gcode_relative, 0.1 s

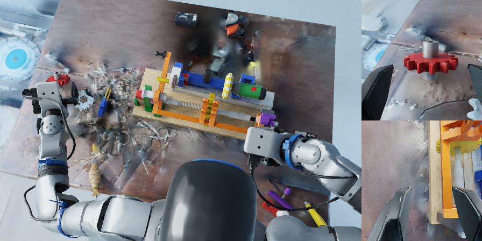R 209 -74 140, 23 61 -76, 96 -4 26, 43. L 298 433 35, 86 34 -37, 31 -94 -14, 77. Camera -1 41 859, 31 6 -95, 19 -98 0

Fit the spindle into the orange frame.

T1 G91 G1 X0.0 Y0.0 Z0.0 A0.0 B0.0 C0.0 S42.6
T2 G91 G1 X2.8 Y1.0 Z-0.3 A0.0 B-0.3 C0.1 S77.5
